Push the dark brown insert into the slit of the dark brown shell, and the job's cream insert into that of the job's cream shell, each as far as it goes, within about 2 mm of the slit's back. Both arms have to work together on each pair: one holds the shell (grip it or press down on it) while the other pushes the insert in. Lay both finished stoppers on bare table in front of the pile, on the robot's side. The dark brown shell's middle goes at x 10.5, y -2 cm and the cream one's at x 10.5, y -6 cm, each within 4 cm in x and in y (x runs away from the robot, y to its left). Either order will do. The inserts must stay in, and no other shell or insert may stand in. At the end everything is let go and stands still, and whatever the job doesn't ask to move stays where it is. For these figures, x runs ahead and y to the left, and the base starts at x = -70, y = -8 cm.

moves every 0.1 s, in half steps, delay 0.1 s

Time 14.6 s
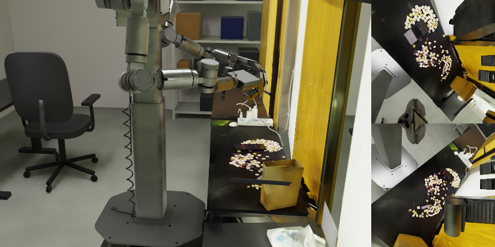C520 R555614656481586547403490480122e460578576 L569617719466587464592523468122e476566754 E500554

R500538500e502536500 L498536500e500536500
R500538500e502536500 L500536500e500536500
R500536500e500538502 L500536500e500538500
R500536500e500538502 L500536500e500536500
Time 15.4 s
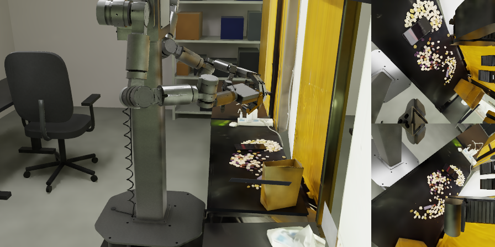C520 R555628656481586547403490480122e460592576 L569631719466587464592523469122e476580754 E500554

R502536500e500536502 L500536500e500536500
R502536500e502536500 L500536500e500538500
R500536500e500536500 L500536498e500538500
R500538498e500536500 L500536500e500536500
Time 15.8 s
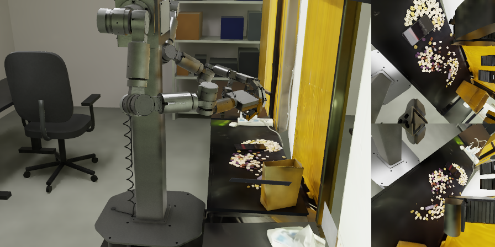C520 R555636656481586547403490480122e460600576 L569639719466587464592523469122e476588754 E500554

R500538500e500536500 L500536500e500536500
R498536500e500536500 L500536500e500536500
R500536500e500536500 L500536500e500536500
R500536500e502536500 L500536500e500536500
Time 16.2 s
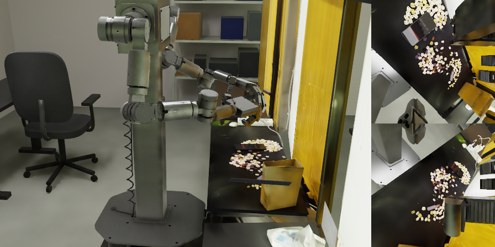C520 R555642656481586547403490480122e460606576 L569645719466587464592523469122e476594754 E500554

R500536500e500536500 L500536500e500536500
R500536500e500536502 L500536500e500536500
R500536500e500536500 L500536500e500536500
R500536500e502536500 L500536500e500538500
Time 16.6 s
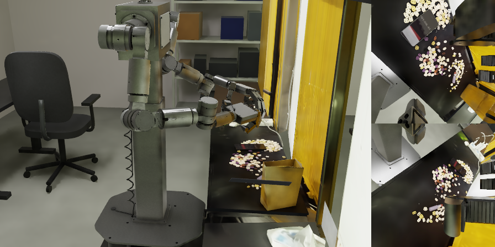C520 R555649656481586547403490480122e460613576 L569652719466587464592523469122e476601754 E500554

R500536500e502536500 L500538500e500538500
R500536500e500536502 L500538500e500536500
R500536500e500536502 L500536500e500536500
R500536500e502536500 L500536500e500536500
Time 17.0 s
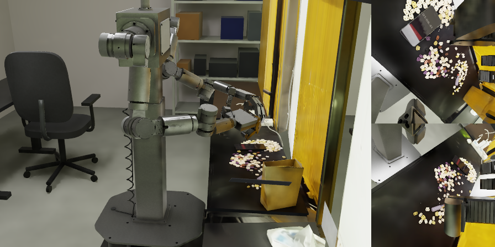C520 R555656656481586547403490480122e460620576 L569659719466587464592523469122e476608754 E500554

R500536500e502536500 L500536500e500536500
R500536500e500538502 L500536500e500536500
R500538500e500538502 L500536500e500536500
R502538500e502536500 L500536498e500536500
